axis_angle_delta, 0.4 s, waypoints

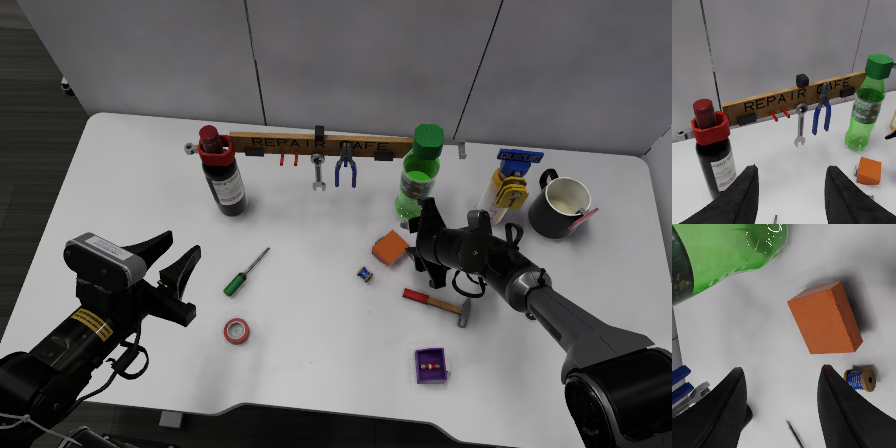R 407 -87 118, 48 41 -78, -76 -24 -60, 37. L 243 217 343, 88 -34 -34, -36 -93 1, 36. Camera -4 -7 938, 46 5 -89, 12 -99 0

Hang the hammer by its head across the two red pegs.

right position: -5.7 -6.8 -3.0; rotation: 0.11 0.83 -0.55 34.6; gripper: 3.6
left rotation: -0.82 0.55 -0.15 0.1
